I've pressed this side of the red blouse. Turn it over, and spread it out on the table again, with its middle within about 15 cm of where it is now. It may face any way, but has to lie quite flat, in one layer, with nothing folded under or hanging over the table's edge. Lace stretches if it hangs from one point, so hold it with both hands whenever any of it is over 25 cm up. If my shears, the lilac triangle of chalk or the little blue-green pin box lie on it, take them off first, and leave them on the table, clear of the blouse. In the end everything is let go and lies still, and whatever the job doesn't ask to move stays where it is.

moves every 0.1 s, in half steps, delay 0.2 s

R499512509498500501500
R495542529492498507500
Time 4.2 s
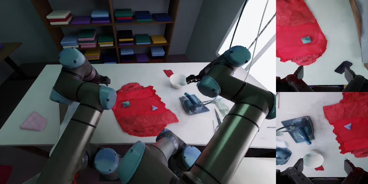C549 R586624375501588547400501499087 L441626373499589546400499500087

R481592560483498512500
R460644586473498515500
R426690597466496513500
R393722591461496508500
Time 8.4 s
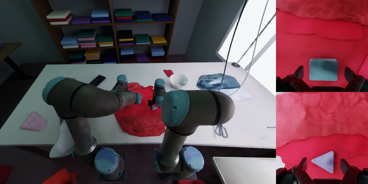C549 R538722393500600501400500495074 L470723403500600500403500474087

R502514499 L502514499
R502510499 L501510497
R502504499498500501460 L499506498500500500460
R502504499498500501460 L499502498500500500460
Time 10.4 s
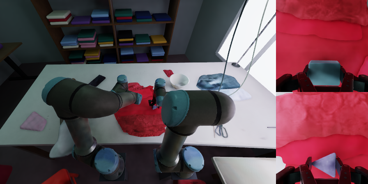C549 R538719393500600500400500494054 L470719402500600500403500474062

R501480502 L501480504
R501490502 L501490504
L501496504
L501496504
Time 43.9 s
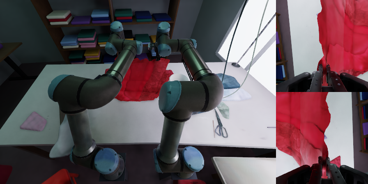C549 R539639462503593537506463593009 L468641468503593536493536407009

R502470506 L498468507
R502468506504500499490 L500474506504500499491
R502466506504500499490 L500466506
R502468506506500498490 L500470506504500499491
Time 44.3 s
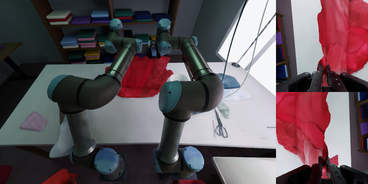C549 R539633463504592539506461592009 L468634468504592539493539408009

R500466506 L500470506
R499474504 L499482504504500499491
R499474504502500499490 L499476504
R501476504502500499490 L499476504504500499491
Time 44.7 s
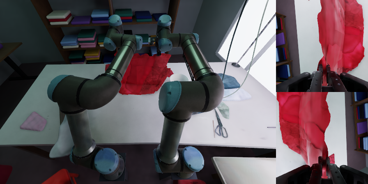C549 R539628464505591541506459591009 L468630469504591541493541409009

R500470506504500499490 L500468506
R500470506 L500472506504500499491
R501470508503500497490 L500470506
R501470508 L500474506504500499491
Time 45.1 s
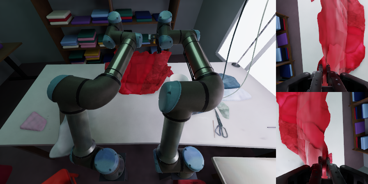C549 R539622465505590543506457590009 L468624470505590543494543410009

R502468506503500497490 L501470508
R502470506 L499474509504500499491
R501478504504498499490 L498478507
R500476506 L499480504
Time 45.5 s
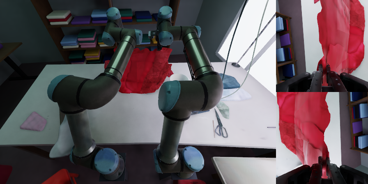C549 R539617466506589544505455589009 L468619471505589545494545411009

R501476504 L499474504
R502466506 L500472506
R502472506 L500472506
R500470506 L500472506
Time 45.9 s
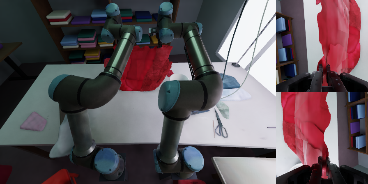C549 R539612466506589546504454589009 L468614472506589545494546411009

R502470506 L500470506
R502470506 L500470506
R501480504 L499480504
R500500494 L498500494
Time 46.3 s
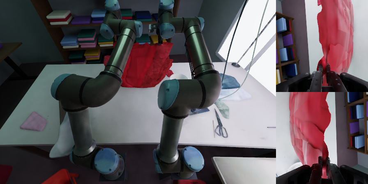C549 R540605467506589546504454589009 L468608472506589545494546411009

R499516484 L497518484
R498522475 L497524476
R498518473 L498520473
R500520475 L498520473
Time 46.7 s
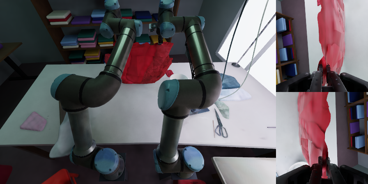C549 R539606466506589545504454589009 L468609471506589545494545411009

R498520475 L498520473
R498520475 L498520475
R500514479 L498516480
R500516481498502501490 L498516482
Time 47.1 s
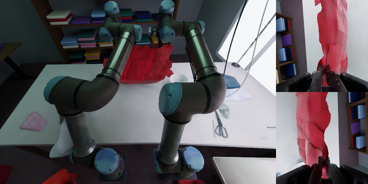C549 R539610460506589546504454589009 L468613465506589545494545411009

R500518481496502501490 L498518482496500501491
R499524477 L497522478
R499524477496500501490 L499522477494500502491
R497524478496500501490 L497522476
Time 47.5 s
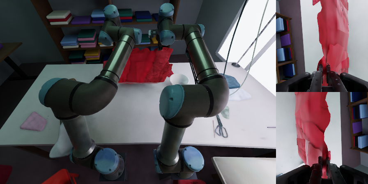C549 R539614457506590544505456590009 L467616462505590544493544410009

R497524478494500502490 L497520478496498501491
R499524477 L499522477496500501491
R499524477495500504490 L500522479494500502491
R499518484 L499516484
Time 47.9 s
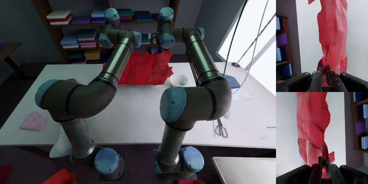C549 R538618452505591541505458591009 L467620458504591542494542409009

R499518484 L498516482496500501491
R498518482496500501490 L500518479496500501491
R499522477 L498522475
R499522477494500502490 L499520477496500501491
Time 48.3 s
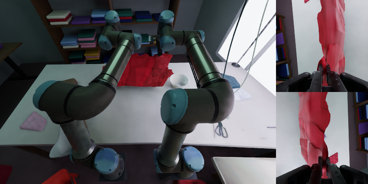C549 R538622449504592540506460592009 L467624454504592539493539408009

R498524475 L499520477496500501491
R499522477494500502490 L499520477494500502491
R498524475 L498522475
R499522477494500502490 L498522475494500502491
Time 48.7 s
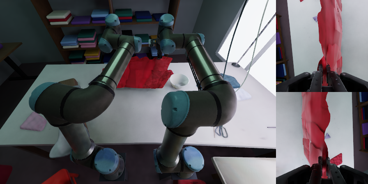C549 R538626445504593537506463593009 L466627450503593537492537407009

R498518482 L498516482
R499514484 L499514484
R500518479496500501490 L500518479497498499491
R498520475 L498520475496498499491
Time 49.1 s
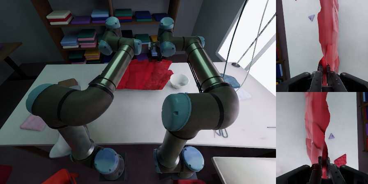C549 R538630441503594534506465594009 L466630446502594534492534406009

R498522475494500502490 L498520475
R498522475 L498520475494500502491
R498522475496500499490 L498520475
R498520473496500499490 L498520475494500502491
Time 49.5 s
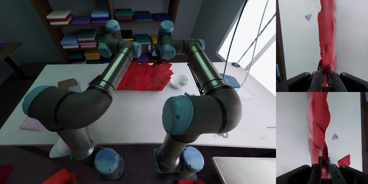C549 R537633437502595532506468594009 L466634442502595532493532406009

R498520475 L498520475
R500516479496500501490 L500514481
R498516482 L500514479497500499491
R499514477496500501490 L500514479496500499491
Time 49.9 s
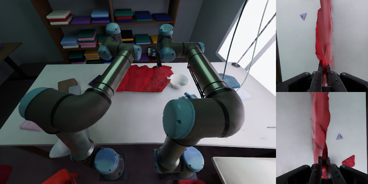C549 R537637432502595530506470595009 L465637437501596530492530405009

R498518473496500501490 L498520473
R497518471494500502490 L498520473494500500491
R497520471494500500490 L497520471
R499518471 L500518473494500500491
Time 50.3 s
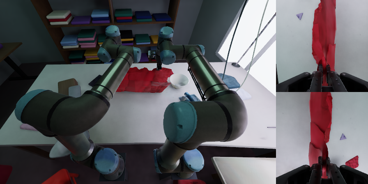C549 R537640428502596528506472596009 L465640434501596528492528404009

R498518473496500499490 L499518471
R500518473496502501490 L500518473496500499491
R498518473494502502490 L499518471496500501491
R497518471 L500518473494500500491
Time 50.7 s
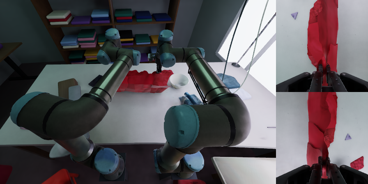C549 R536643423502597525506475597009 L465643428501597525492525403009

R498518473496500499490 L499518471
R497518471496500499490 L499518471496500499491
R497516471 L499518471496500501491
R499516471494500502490 L500518473494500502491
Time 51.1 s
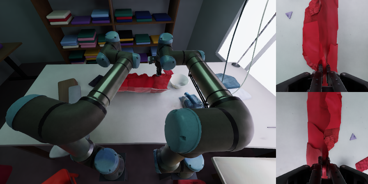C549 R536647418502598522507478597009 L464647423501598522492522403009

R497518471 L497518471
R497518471494500502490 L497518471496500499491
R497518471 L499518471
R498516473496500499490 L500518473496500499491
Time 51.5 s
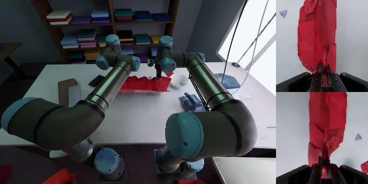C549 R536649413501598519507481598009 L464649418501598519492519402009

R497518471 L498518473
R497516471496500499490 L500518473494500500491
R499518471 L499518471
R498516473494500502490 L499518471494500500491
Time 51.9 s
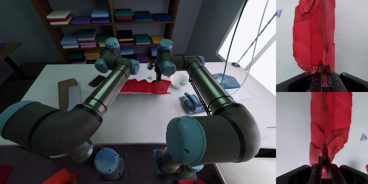C549 R535653407501599517507483598009 L463653413501599517492517402009

R497518471 L499518471
R498516473494500502490 L500518473
R500518473 L500518473496500501491
R498518473 L500520473
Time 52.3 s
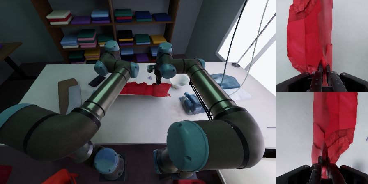C549 R535655403501599514507486599009 L463656408501599514492514401009

R497520471497500499490 L498520473
R498520473 L497522471497498499491
R498520473496500499490 L498520473
R500520473 L500520473496500499491
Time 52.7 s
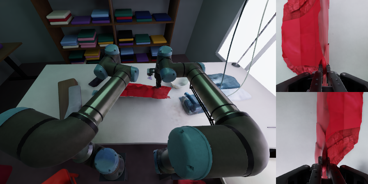C549 R534659397501599512507488599009 L463659403500599512492512401009

R498520473 L498518473
R498520475498500501490 L498520473
R498520475 L498522473498500501491
R498520475496500501490 L498522475
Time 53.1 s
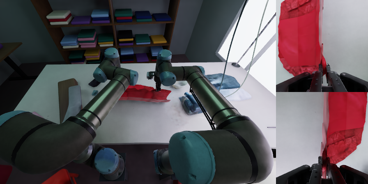C549 R534663392501599511507489599009 L463663398500599510492510401009

R498522475 L498522475496500501491
R498522475 L498522475
R498522475497500499490 L498522475496500499491
R498520475 L498522473
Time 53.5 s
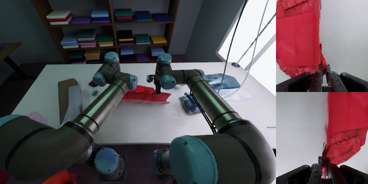C549 R534666388500600509507491599009 L462666394500600509492509401009

R498520475496500499490 L498522475
R498522473 L498520475498500501491
R498522475 L498522475
R498522475 L498522475496500501491
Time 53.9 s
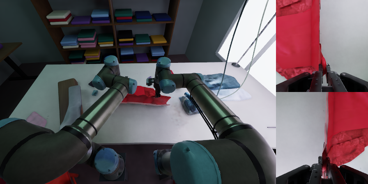C549 R534670383501600507507493600009 L462670389500600507492507401009

R499522477498500501490 L498524475
R498522475 L499522477
R498524475496500501490 L498524475498498501491
R498522475 L498524475
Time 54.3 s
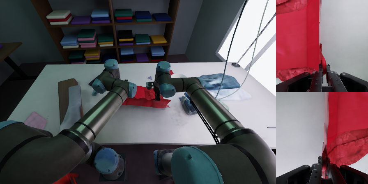C549 R533674379501600506507494600009 L462674385500600506492506401009

R497522478 L498524475496500501491
R497522478498500501491 L499522477
R497522478 L497522478
R498524475 L498524475
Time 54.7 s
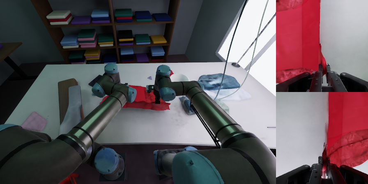C549 R533678375500600505507495600009 L461678380500600505492504400009

R498522475497500499491 L498524475497500499491
R498524475 L498524475
R497522478 L499524477
R499524477 L498524475
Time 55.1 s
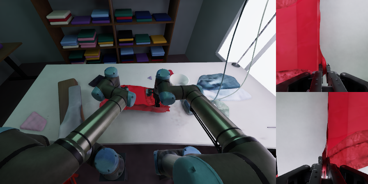C549 R533682371500600504507496600009 L461682376500600503492503400009

R499524477498500501491 L499524477498500501491
R499524477 L499522477
R497524478 L499524477
R497522478 L498524475
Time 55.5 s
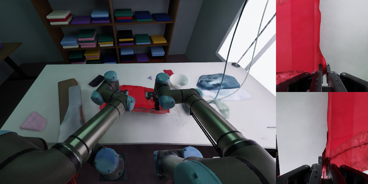C549 R532687366500600502507498600009 L461687371500600502492502400009

R497524476498500501491 L498524475498498501491
R498522475 L499524477
R498524475 L499524477
R499524477 L499524477
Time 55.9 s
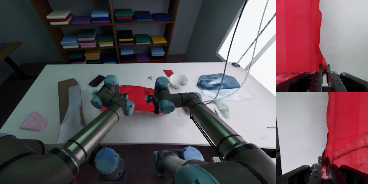C549 R532691362500600502507498600009 L460691367499600502492502400009

R497524478 L498524475497500499491
R497522478 L498524475
R497522478498500501490 L498524475
R498522475 L501522477
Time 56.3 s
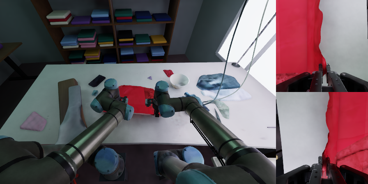C549 R532695358500600502507498600009 L460695363500600501492501400009

R498524475 L501522477
R498524475 L501522477
R497524476 L498524475
R497522476 L498524475
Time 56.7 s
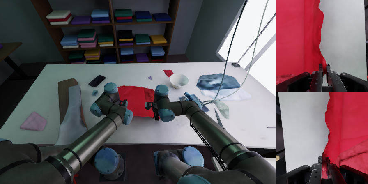C549 R532699353500600501507499600009 L460699358500600501492501400009

R497522476 L498524475
R497522478 L499522477
R497522478 L499524477
R497524478 L499524477
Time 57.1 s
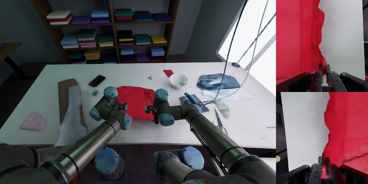C549 R531703349500600501507499600009 L459703355500600501492501400009

R498524475 L498524475
R498524475 L498524475
R499524477 L498524475
R497524478 L499526477
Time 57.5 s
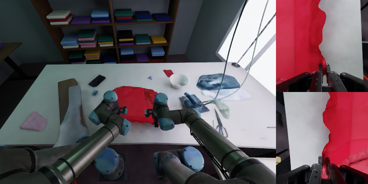C549 R531707345500600501507499600009 L459707351500600501492501400009

R497524478 L499524477
R497522478 L499524477
R498526482 L500526481
R498530486 L500530485
